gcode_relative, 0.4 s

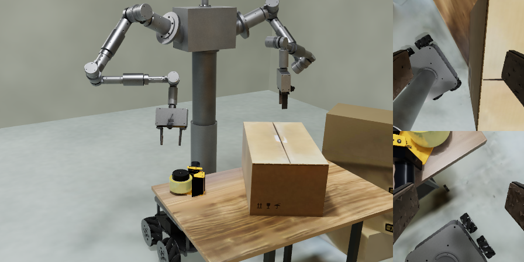R 347 -364 156, 36 -24 -90, -58 -82 -1, 78. L 491 179 307, 3 5 -100, 85 -52 0, 78. Base. Camera 1923 -1082 844, -83 45 -34, 48 88 0

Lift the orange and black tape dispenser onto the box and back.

M100 (base) 17.0 10.0 0.1
